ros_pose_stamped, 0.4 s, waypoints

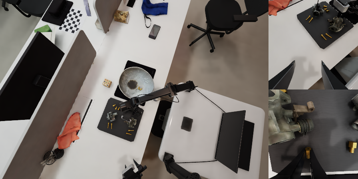R 404 68 31, 1 34 -94, 100 -9 -2, 14. L 286 377 168, 54 -39 -74, -58 -81 0, 60. Camera 378 61 967, 6 -19 -98, -94 -34 1
right_pose: {position: {x: 0.4036, y: 0.0681, z: 0.0311}, orientation: {x: -0.729, y: -0.661, z: -0.121, w: 0.126}}
right_gripper: {position: 0.0139}
left_pose: {position: {x: 0.2863, y: 0.3771, z: 0.1682}, orientation: {x: 0.889, y: -0.286, z: 0.341, w: 0.109}}
left_gripper: {position: 0.0595}

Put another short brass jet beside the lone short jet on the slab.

right_pose: {position: {x: 0.4025, y: 0.0719, z: 0.0336}, orientation: {x: -0.726, y: -0.664, z: -0.125, w: 0.130}}
right_gripper: {position: 0.0289}
left_pose: {position: {x: 0.2864, y: 0.3772, z: 0.1685}, orientation: {x: 0.889, y: -0.285, z: 0.341, w: 0.109}}
left_gripper: {position: 0.0602}
